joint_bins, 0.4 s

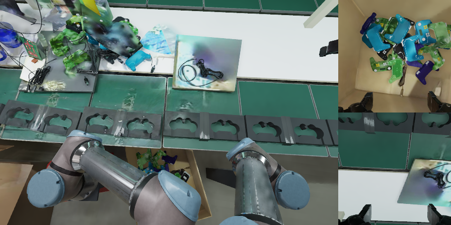R joints 44 -128 111 -94 -70 -41, 373 -458 1180, 50 0 -87, 1 100 0, 88. L joints -23 -26 124 -187 -90 -45, -49 -48 456, 0 0 -100, 93 37 0, 87. Camera 78 4 1507, 33 0 -94, 1 -100 1

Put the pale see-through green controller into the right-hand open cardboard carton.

done
